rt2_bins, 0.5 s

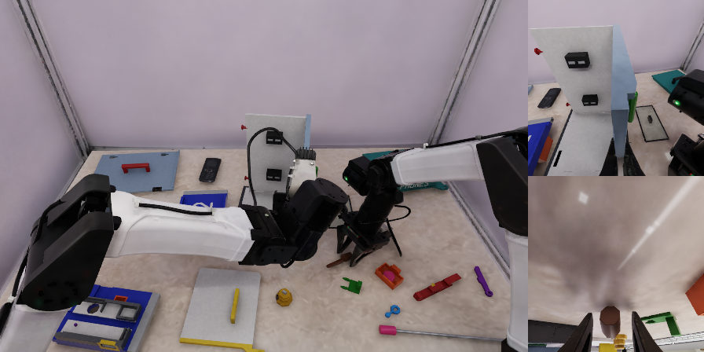R 299 -187 19, -18 32 -93, -88 -48 0, 37. L 333 -72 197, 95 -15 -26, -15 -99 1, 6. Camera -174 19 664, 76 -2 -65, -2 -100 0

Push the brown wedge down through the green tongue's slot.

0 128 128 128 128 128 128 163 128 128 128 128 128 128 255
